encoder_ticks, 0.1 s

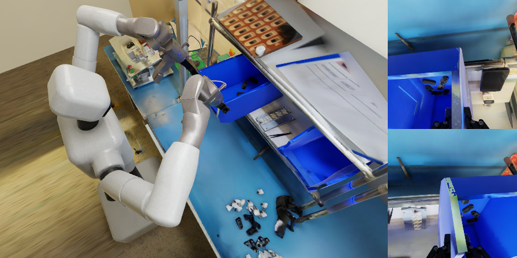R joints 150 41 -123 -92 4 -48 59, 484 -159 427, 54 19 -82, -11 98 16, 17. L joints -144 23 113 -86 -7 -39 -64, 483 33 424, 55 -15 -82, 17 98 -6, 17. Camera 127 -551 1115, 25 44 -86, 87 -48 0
3752,2519,654,998,2092,1497,2717,17,413,2313,3333,1071,1965,1606,1325,17

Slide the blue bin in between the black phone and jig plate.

3752,2518,654,1000,2093,1497,2717,0,406,2312,3343,1071,1963,1605,1335,0
